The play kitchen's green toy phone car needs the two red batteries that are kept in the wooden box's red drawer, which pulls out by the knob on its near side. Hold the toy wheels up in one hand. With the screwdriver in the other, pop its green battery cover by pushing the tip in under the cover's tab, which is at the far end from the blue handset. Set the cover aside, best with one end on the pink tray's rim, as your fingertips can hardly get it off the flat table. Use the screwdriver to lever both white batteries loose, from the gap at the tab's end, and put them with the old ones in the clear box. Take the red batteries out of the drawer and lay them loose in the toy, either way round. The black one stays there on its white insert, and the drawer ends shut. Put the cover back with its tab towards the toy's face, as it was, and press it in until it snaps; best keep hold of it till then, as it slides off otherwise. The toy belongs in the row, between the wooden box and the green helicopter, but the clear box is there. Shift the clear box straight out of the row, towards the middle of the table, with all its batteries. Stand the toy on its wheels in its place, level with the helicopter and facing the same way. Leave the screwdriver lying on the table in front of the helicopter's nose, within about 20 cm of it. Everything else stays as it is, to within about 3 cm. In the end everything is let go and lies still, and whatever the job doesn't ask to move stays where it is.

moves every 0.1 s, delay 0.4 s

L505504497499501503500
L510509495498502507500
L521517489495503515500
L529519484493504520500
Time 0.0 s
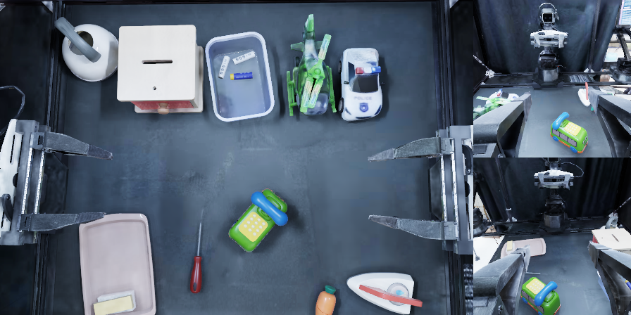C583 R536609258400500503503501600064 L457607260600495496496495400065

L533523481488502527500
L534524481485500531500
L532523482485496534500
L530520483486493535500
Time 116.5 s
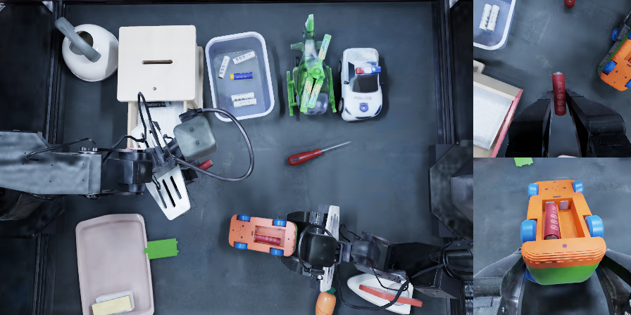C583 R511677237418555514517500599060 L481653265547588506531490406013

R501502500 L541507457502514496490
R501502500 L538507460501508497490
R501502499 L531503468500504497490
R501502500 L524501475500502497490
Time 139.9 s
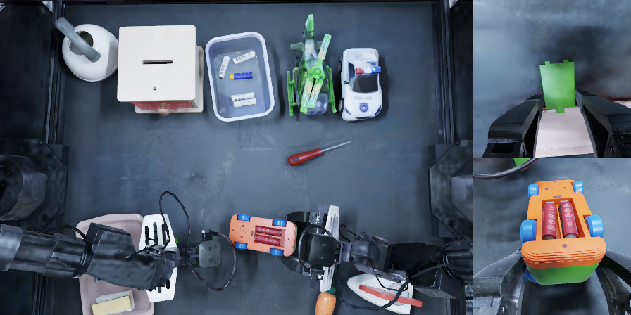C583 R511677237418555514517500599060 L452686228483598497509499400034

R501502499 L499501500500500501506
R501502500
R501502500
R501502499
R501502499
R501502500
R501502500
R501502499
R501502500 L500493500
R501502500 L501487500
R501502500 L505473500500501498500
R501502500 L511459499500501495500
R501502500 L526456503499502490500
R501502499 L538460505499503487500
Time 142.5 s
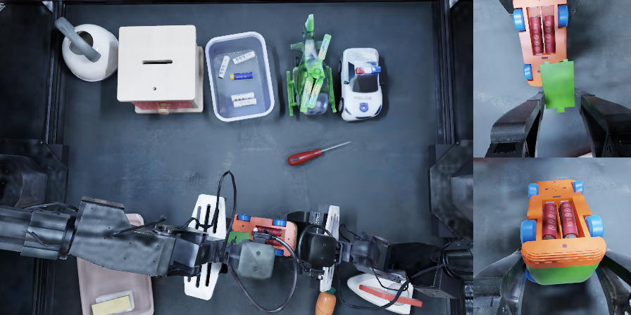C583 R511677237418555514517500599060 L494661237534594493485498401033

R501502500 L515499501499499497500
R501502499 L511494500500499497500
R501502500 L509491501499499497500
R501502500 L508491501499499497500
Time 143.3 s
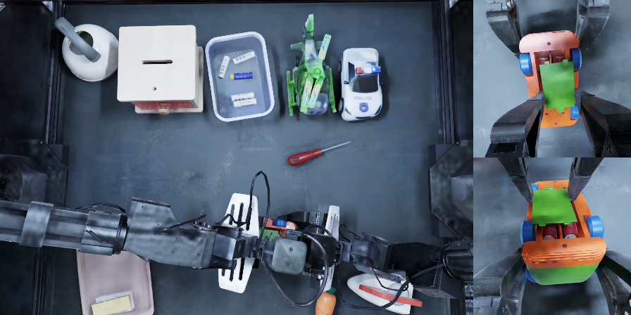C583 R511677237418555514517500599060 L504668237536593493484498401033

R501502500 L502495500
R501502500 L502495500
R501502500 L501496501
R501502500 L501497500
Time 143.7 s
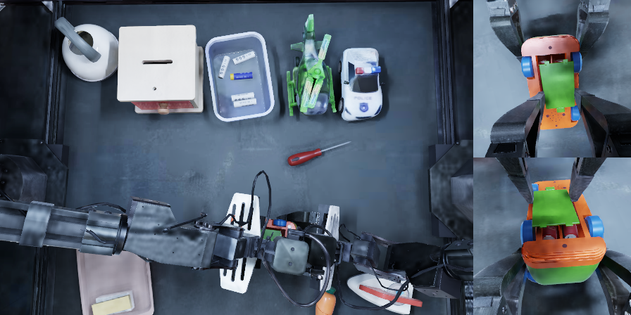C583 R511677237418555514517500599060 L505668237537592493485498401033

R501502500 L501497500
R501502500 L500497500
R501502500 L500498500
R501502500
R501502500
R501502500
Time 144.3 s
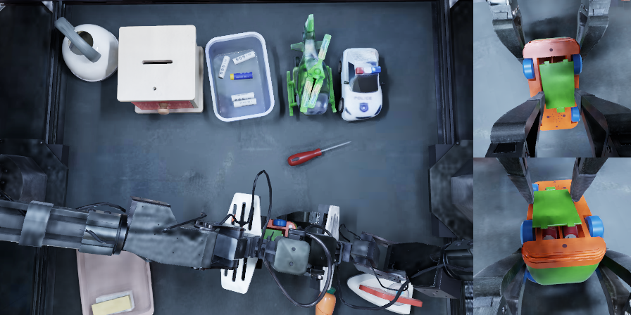C583 R511677237418555514517500599060 L505667237538592493485499401033

R501502499
R501502500 L501502501
R501502499 L503504502
R501502500 L503506502
R501502500 L503507501
R501502500 L501509500
R501502499 L500509500
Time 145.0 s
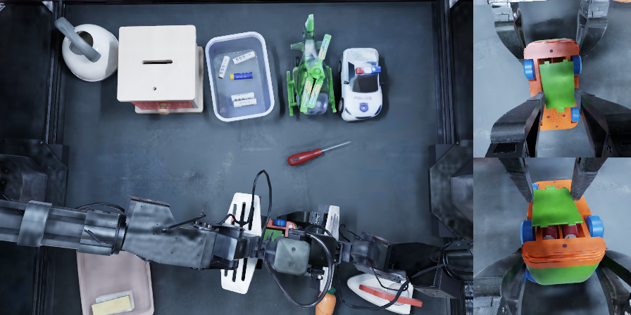C583 R511677237418555514517500599060 L506666237539592493485499401033

R501502500 L499510500
R501502500 L499510500
R501502500 L499510500
R501502500 L498510500
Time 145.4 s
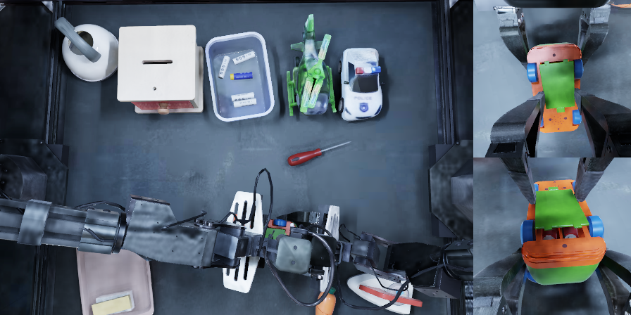C583 R511677237418555514517500599060 L507666237540591493486498401033

R501502500 L499507500
R501502500 L500504500
R501502500 L500503500
R501502499 L500503500
R501502500
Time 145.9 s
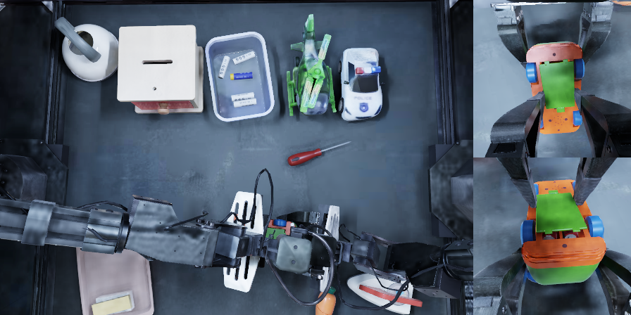C583 R511677237418555514517500599060 L506667237539592493485499401033

R501502500 L500503500500500500490
R501502500 L499504500
R501502499 L499505501
R501502500 L499506501
R501502500 L498507500
R501502500 L497508500
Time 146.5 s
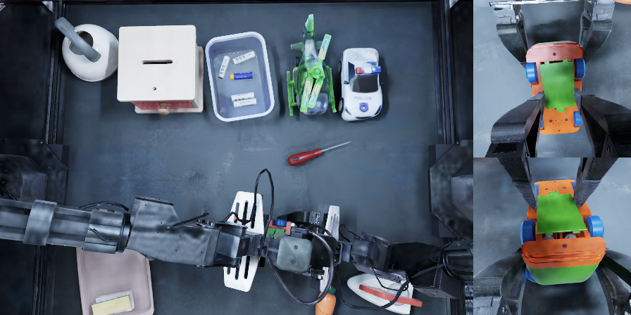C583 R511677237418555514517500599060 L507667238539592493485499401026

R501502500 L497509501
R502502499 L497510501
R502502500 L497511502
R501502500 L497511502
R501502500 L496511502
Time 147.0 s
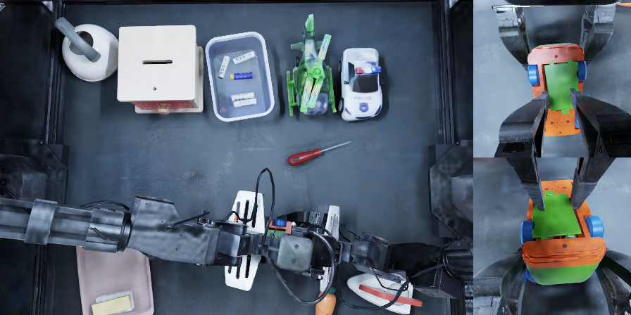C583 R511677237418555514517500599060 L507667238540591493485499401024

R501502500 L496512503
R501502500 L496511502
R501502500 L496511502
R501502500 L496511502
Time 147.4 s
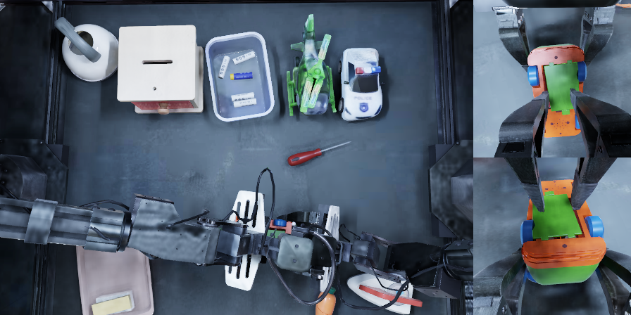C583 R511677237418555514517500599060 L507667238541591492485498401024

R501502500 L496511502
R501502500 L496511502
R501502500 L496511502
R501502500 L495511503500502502500
R501502500 L495511504501503502500
R501502500 L495510505502504502500
R501502500 L494510506502504503500
R501502500 L494510506501502503500
L494510505
R501502500 L494510506
R501502500 L494510506
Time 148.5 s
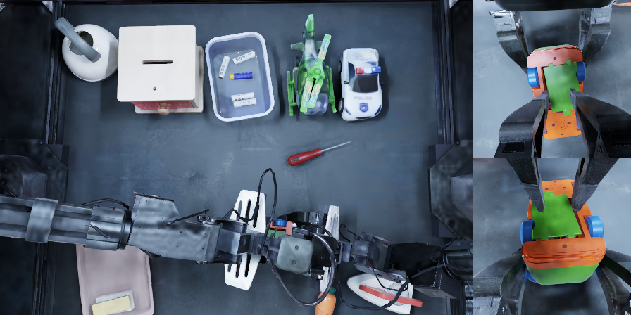C583 R511677237418555514517500599060 L508667238541591491480499402024

R501502500 L494510506
R501502500 L494510505
R501502500 L494510505
R501502500 L494510505
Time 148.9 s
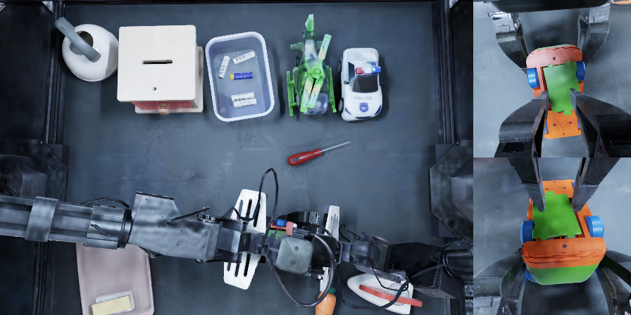C583 R511677237418555514517500599060 L508667238541591491479499402024

R501502500 L494510506
R501502500 L494510507
R501502500 L494510509
R501502500 L494510510
R501502500 L494510509
R501502500 L494510509501499503500
R501502500 L494510509501499503500
R501502500 L494510509501499503500
R501502500 L494510509501499503500
R501502500 L494510509501499503500
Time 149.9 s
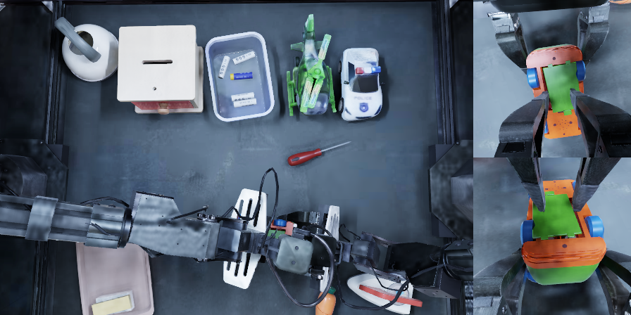C583 R511677237418555514517500599060 L508667238541591490478499402024

R501502500 L494510509501499503500
R501502500 L494510509501499503500
R501502500 L494511510501499503500
R501502500 L493511512501498503500
R501502500 L494511513501498503500
R501502500 L493510513501498503500
R501502500 L493510513501498503500
R501502500 L494511514501498503500
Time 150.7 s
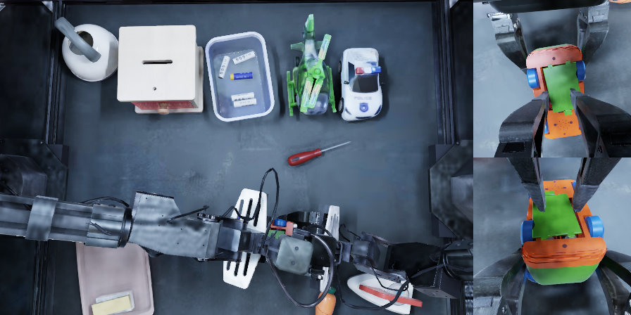C583 R511677237418555514517500599060 L508667238541591490478499403024

R501502500 L495509513
R501502500 L494508511
R501502500 L494509511501499503500
R501502500 L494509510
R501502500 L495507509
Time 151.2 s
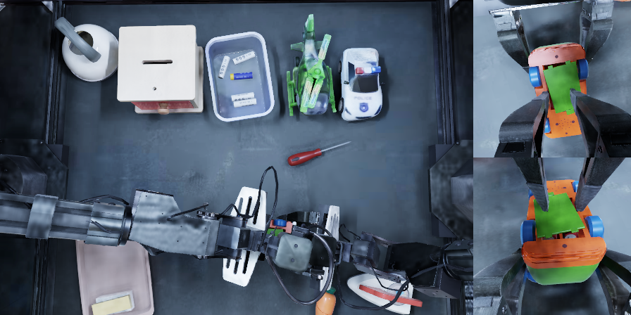C583 R511677237418555514517500599060 L507668239540591490478499402024

R501502500 L495508509
R501502500 L495508509500495502494
R501502500 L495508509499492502494
R501502499 L495508509500494503500
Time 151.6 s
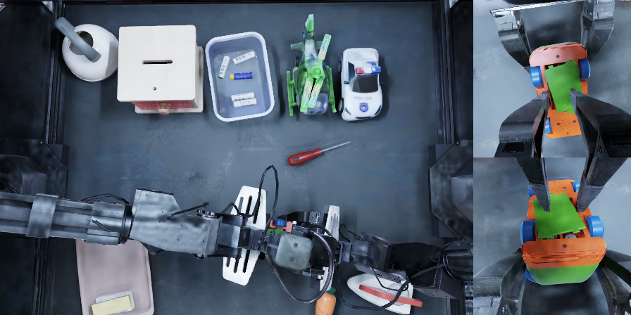C583 R511677237418555514517500599060 L507668239540591490478499403024

R501502500 L495508510501497502500
R501502500 L495508510501498502500
R501502500 L495507509501498502500
R501502500 L495508509501498503500
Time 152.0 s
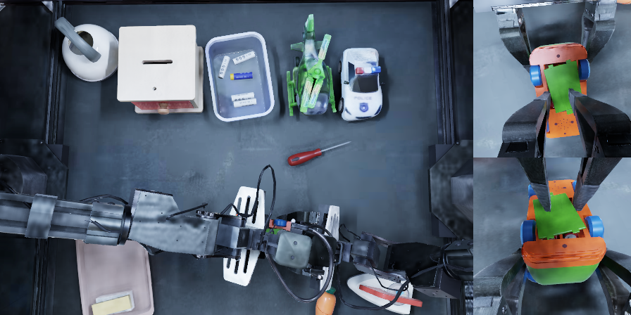C583 R511677237418555514517500599060 L507668239541591490482498402020

R501502500 L495508509501498503500
R501502499 L495508509501498503500
R501502500 L495508509501498503500
R501502500 L496507507501498503500
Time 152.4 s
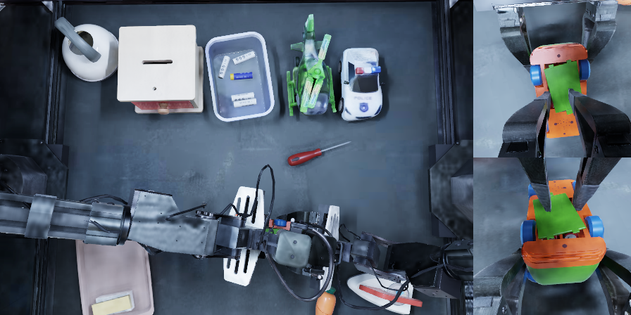C583 R511677237418555514517500599060 L507668239541591490482498402020

R501502500 L497505504501498503500
R501502500 L498503503501499502500
R501502500 L499500501
R501502499 L498498500
R502502500 L498495499
R501502500 L499496499
R501502500 L500497499
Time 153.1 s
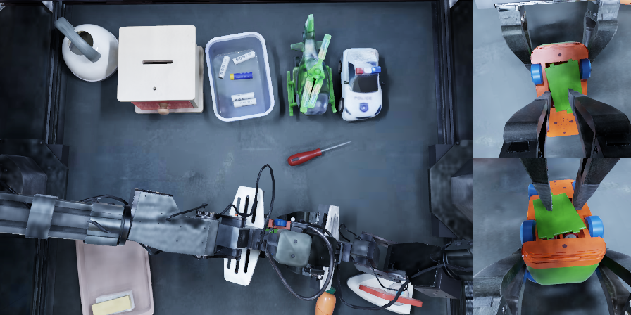C583 R511677237418555514517500599060 L507668239540591491483498401019

R501502500 L500496498
R501502500 L501496498
R501502500 L501496498
R501502500 L501496498
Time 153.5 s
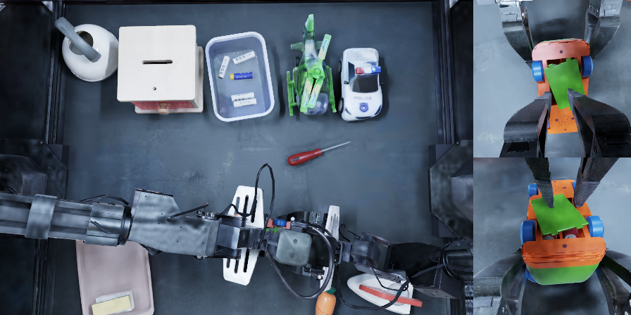C583 R511677237418555514517500599060 L506668240538592492483498401018

R501502500 L501497498
R501502500 L501497498
R501502500 L501497498
R501502500 L501497498
R501502500 L500497498
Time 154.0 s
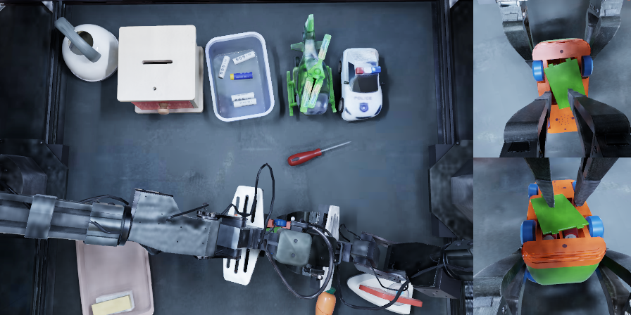C583 R511677237418555514517500599060 L506668240538592492484498401018

R501502500 L500497499
R501502500 L501497499
R501502500 L501497499
R501502499 L500498499
R501502500
R501502499
R501502500
R501502500
R501502500
R501502500
R501502500
R501502500
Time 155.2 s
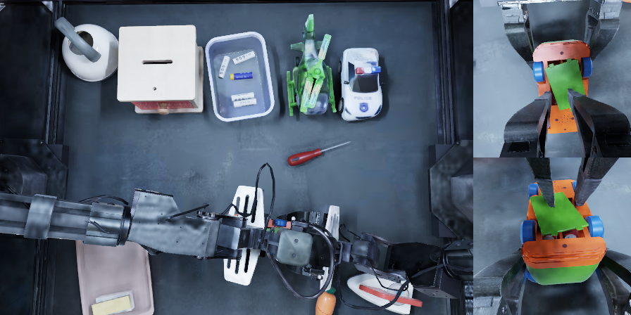C583 R511677237418555514517500599060 L507667240539592492484498401018

R501502500
R501502500
R501502500 L496500498500495502525
R501502500 L493499496500491503525
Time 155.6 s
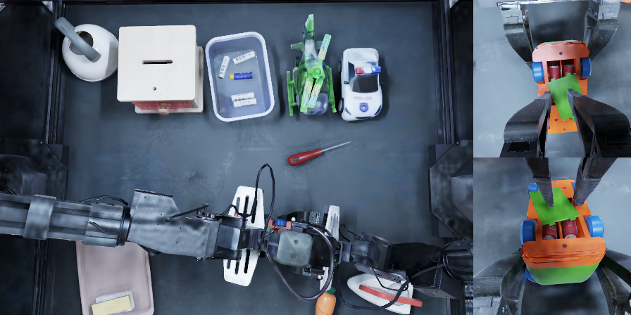C583 R511677237418555514517500599060 L507667239539592492484498401018

R501502500 L490500495499485505514
R501502500 L490501495499481505500
R501502500 L491503495499484504500
R501502500 L493503495500490503500
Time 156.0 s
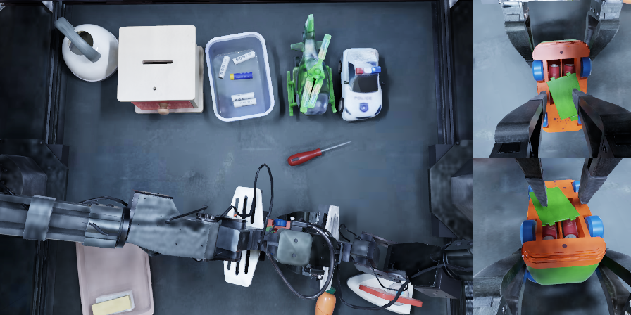C583 R511677237418555514517500599060 L505667239538592494490497401041

R501502500 L496502497500495502500
R501502499 L498502500
R501502500 L499502501
R501502500 L500502501
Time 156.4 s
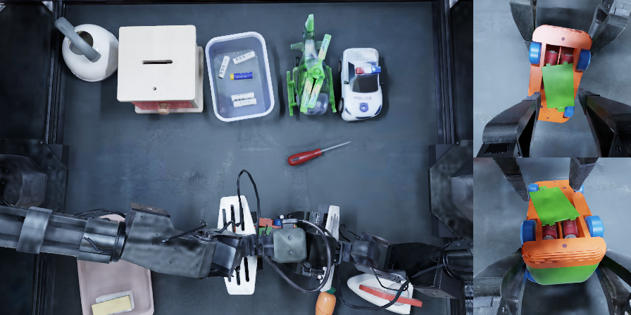C583 R511677237418555514517500599060 L502668236534594499510495401042

R501502500 L500502501
R501502500 L500502501
R501502500
R501502500
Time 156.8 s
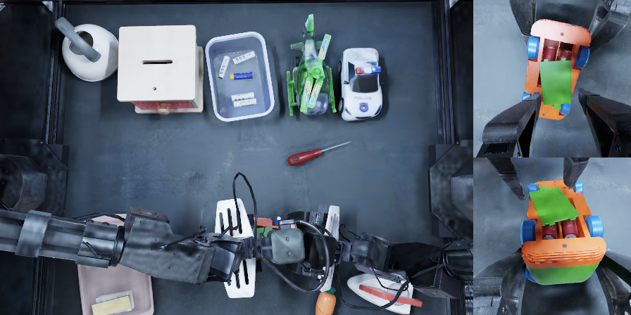C583 R511677237418555514517500599060 L502668236533594499512495401042

R501502500 L501502502
R501502500 L502504502
R501502500 L503505503
R501502500 L503507503
R501502500 L503507502
R501502500 L502508503
R501502500 L502508503
R501502500 L502509503
R501502500 L502509503
R501502500 L502508503
R501502500 L501509503
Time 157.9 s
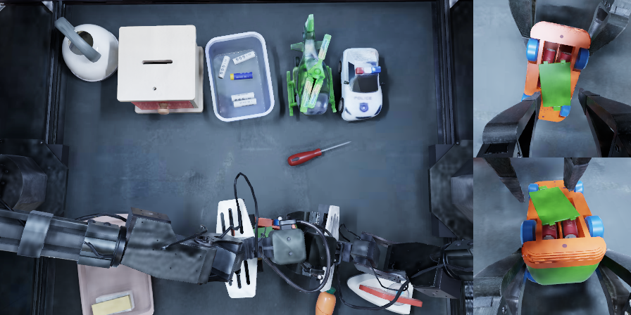C583 R511677237418555514517500599060 L502668236533594499512495401042

R501502500 L502508503
R501502500 L501509504
R502502500 L501509504
R501502500 L501510504
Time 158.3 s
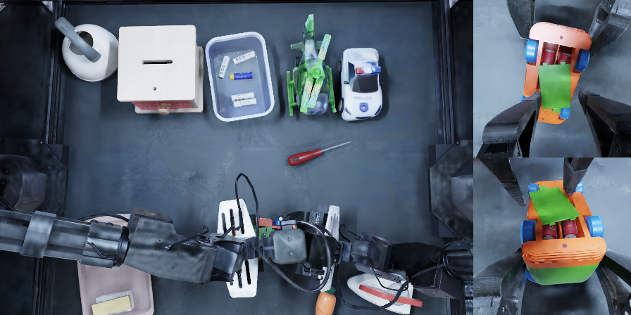C583 R511677237418555514517500599060 L502669236533594499512495401042

R501502500 L502510504
R501502500 L502508504
R501502500 L500500500500500500500
R501502500 L500500500
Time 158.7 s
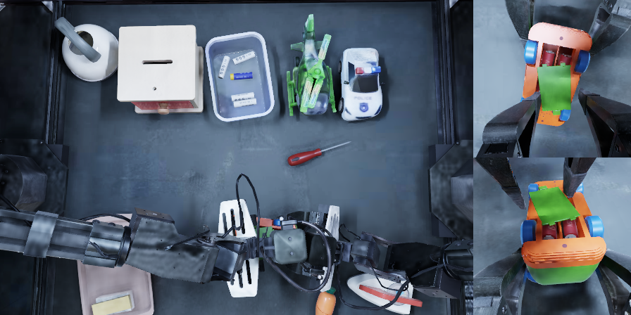C583 R511677237418555514517500599060 L503670236533594499512495401042

R501502500
R501502500
R501502500 L501501501500500500487
R501502500 L501502501500500500487
R501502499 L501502501500500500493
R501502499 L500502500
R501502500 L500502500
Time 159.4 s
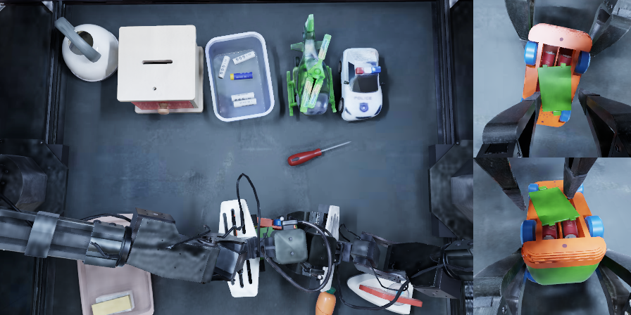C583 R511677237418555514517500599060 L503670236534594499512495401037

R501502500 L500502500
R501502500
R501502500
R501502500
R501502500
R501502500
R501502500
R501502500
R501502499
R501502500 L498496499
R501502500 L496491500
R501502499 L491481500
R501502499 L486470500
R501502500 L472472498500500503500
R501502500 L460481495500501506500
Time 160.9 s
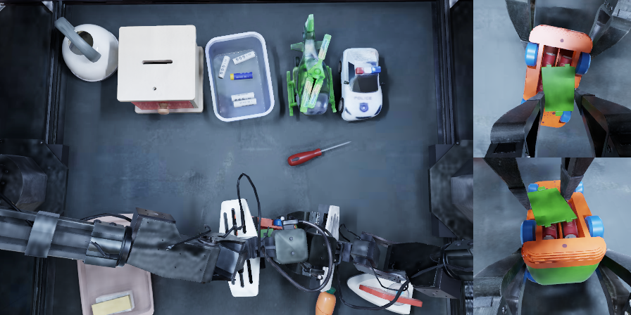C583 R511677237418555514517500599060 L503669236533594499512495401033

R501502500 L448493492500501514500
R501502500 L440501491500501520500
R501502500 L436505491500501525500
R501502500 L435505491500502527500
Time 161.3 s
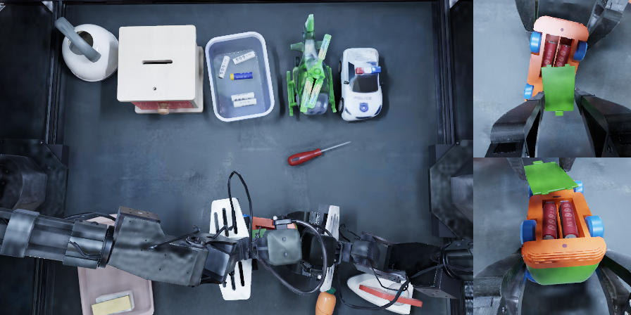C583 R511677237418555514517500599060 L496663236530595499512495401033

R501502500 L437510492501501523500
R501502500 L439516493501501519500
R501502500 L447523495500501513500
R501502500 L456525499500500507500
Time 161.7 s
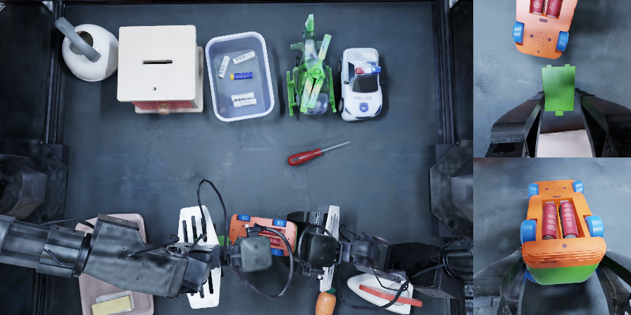C583 R511677237418555514517500599060 L476665232503600498512498401033

R501502500 L468521501500500503500
R501502500 L477515500
R501502500 L486507500
R501502500 L491502501
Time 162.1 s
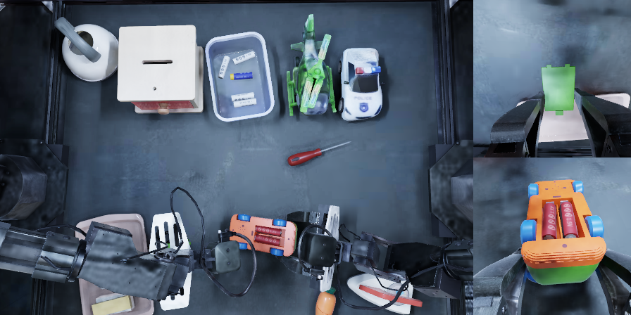C583 R511677237418555514517500599060 L459674230486599499511500401033

R501502500 L493499501
R501502500 L493498501
R501502500 L493498501
R501502499 L494497501
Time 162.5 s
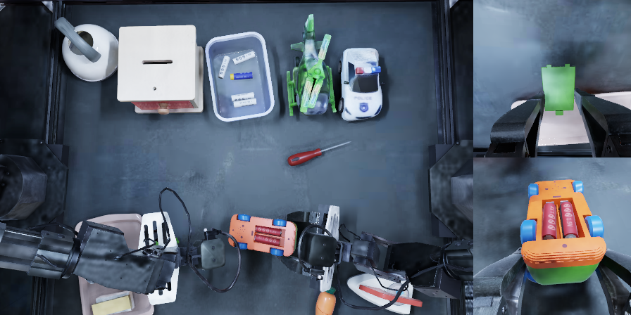C583 R511677237418555514517500599060 L455678230485599498511500401033

R501502500 L495498501
R501502500 L497499500
R501502500
R501502500
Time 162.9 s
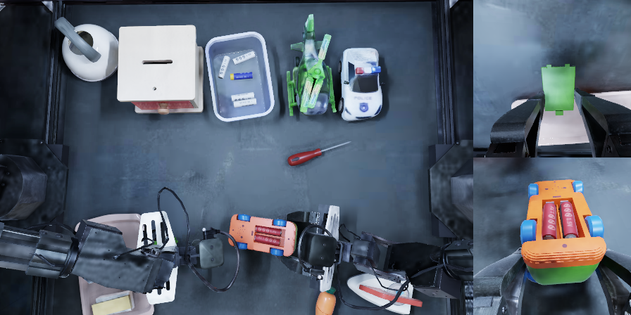C583 R511677237418555514517500599060 L454678230485599498511500401033

R501502499
R501502499
R501502500
R502502500 L497505500500499501500
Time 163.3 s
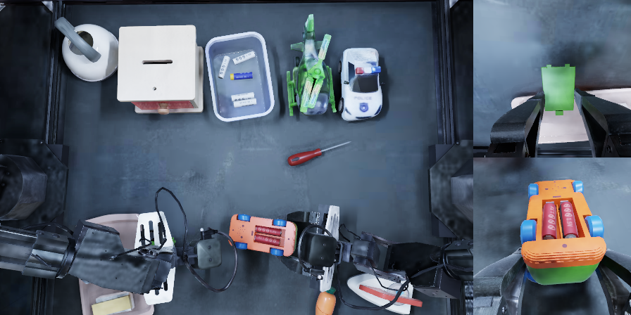C583 R511677237418555514517500599060 L453678230485599499511500401033

R501502500 L493511499500498501500
R501502500 L492516499500498501500
R501502500 L492519498
R501502499 L495518499
R501502500 L496517500
R501502500 L498514500
R501502500 L498512500
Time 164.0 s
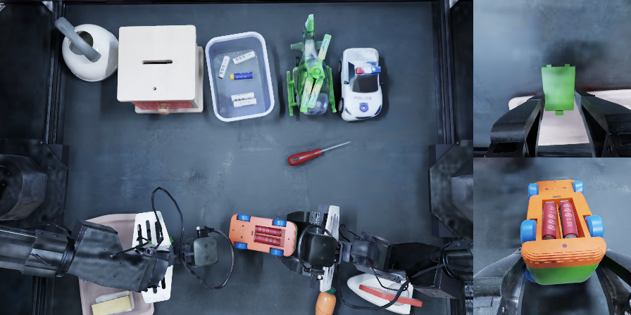C583 R511677237418555514517500599060 L451681230485599498513500401033

R501502500 L498509500
R501502500 L498507501
R502502500 L498506500
R501502500 L498505501
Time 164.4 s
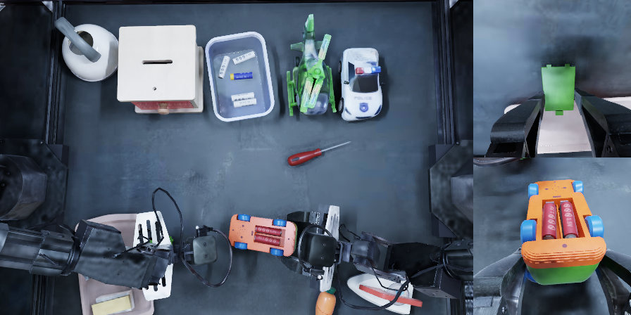C583 R511677237418555514517500599060 L451684230485599498513500401033

R501502500 L499505500
R501502500 L498505501
R501502500 L498504500
R501502500 L499502500
R501502500 L499502500
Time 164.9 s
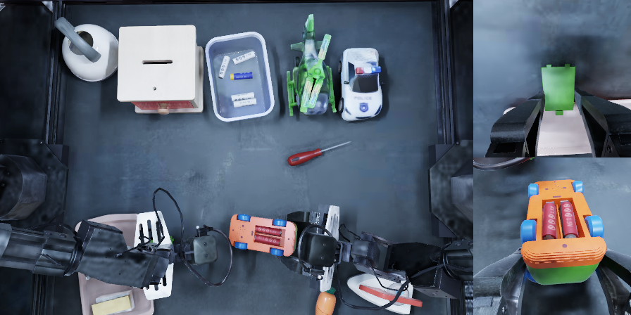C583 R511677237418555514517500599060 L451685230484599498513500401033

R501502500
R502502500
R501502500 L499502500500499501507
R501502500 L499502500500499501507
R501502499
R502502500
R501502500
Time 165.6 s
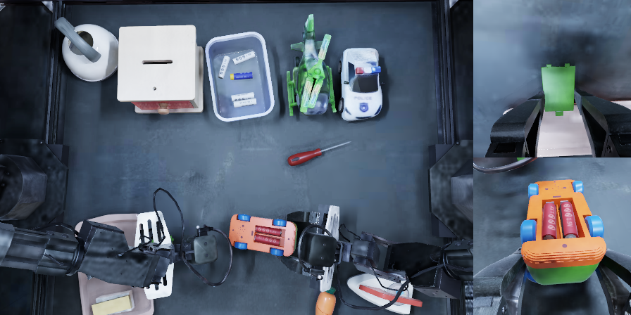C583 R511677237418555514517500599060 L451686230484599498513500401035

R501502500
R501502500
R501502499
R501502500
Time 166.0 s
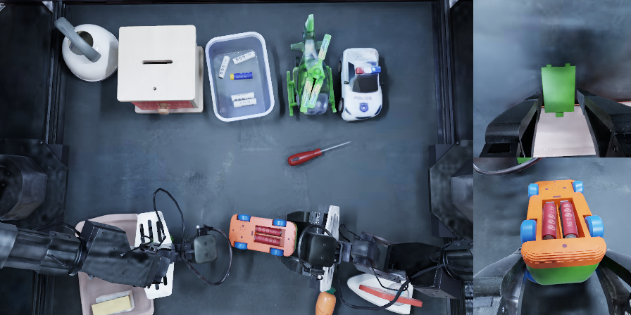C583 R511677237418555514517500599060 L450686230483598498514501401039

R501502500
R501502500
R501502500
R502502500
R501502500
R501502500
R501502500
R501502500
R501502500 L500499500500501501500
R501502500 L500498500
R501502500 L501498500500501502500
L503498499
R501502499 L502499499
R502502500 L502501500
R501502500 L502501500
R501502500
R501502500
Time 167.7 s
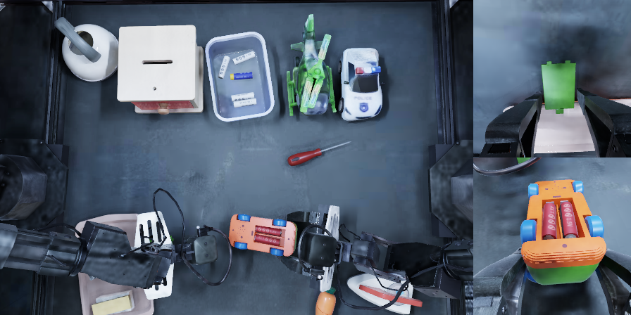C583 R511677237418555514517500599060 L450685230481598499513501401039

R501502500
R501502500
R501502500
R501502500
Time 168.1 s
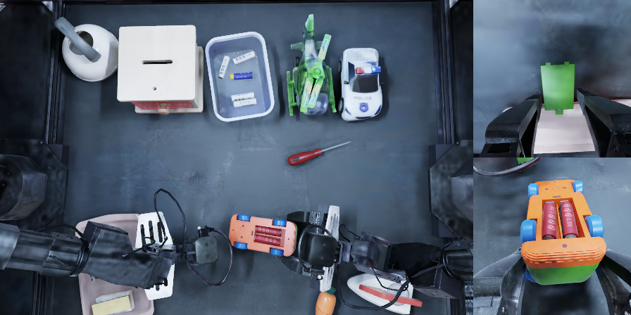C583 R511677237418555514517500599060 L450686230481598498513501401039

R502502500
R501502500 L500501500
R501502500
R501502500
R501502500
R501502500
R502502500
R502502500
R501502500
R501502500
R501502500
R502502500
R502502500
R501502500
R501502500
R501502500
R501502500
R501502499
R501502500
R501502500
R501502500 L499501500
hold
R501502500
R501502500
R502502500
R502502500
R501502500
R501502500
R501502500
R501502500
R501502500
R501502500
R501502500
R501502500
R501502500
R501502500
R502502500
R501502499
R502502500
R501502500
R501502500
R501502500 L501499500
R501502500
R501502500
hold
R501502499
R501502500
R501502500
R502502499
R501502500
R501502500
R501502500
R501502499
hold
R502502500
R501502500
R501502500
R501502500
R501502500
R501502499
R501502499 L501499500500500499489
R501502500 L500500500500500500489
R502502500 L499500500500500500494
R502502500 L500500500500500500495
R501502500 L499500500500500500495
R501502500 L499500500500500500495
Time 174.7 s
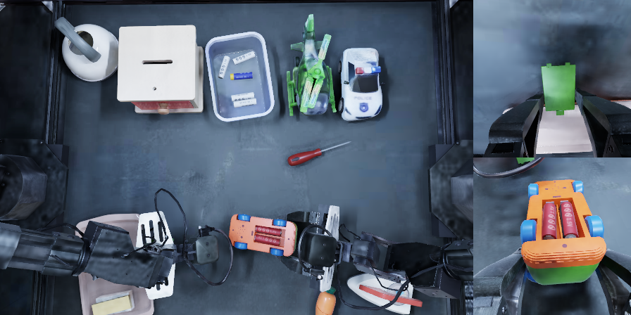C583 R511677237418555514517500599060 L450686230481598498513501401035

R502502500 L500500500500500500505
R502502500
R501502500
R501502500
R501502500
R501502500
R502502500
R501502500
R501502500 L500493500
R501502500 L499486500
R501502500 L503471500500501498500
R501502500 L508461500499501496500
L524461503499503493500
R502502500 L537465506500504490500
R502502500 L550471510500507483500
R501502500 L558473511501509478500
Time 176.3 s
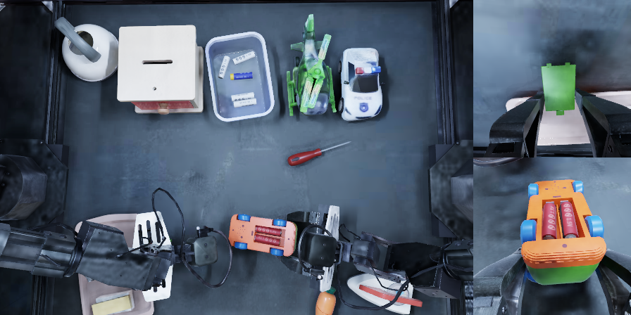C583 R511677237418555514517500599060 L451679230482598498512500401035

R501502500 L562474511500511474500
R501502500 L563474511500512472500
R501502499 L563473512500510474500
R501502499 L564472512500509476500
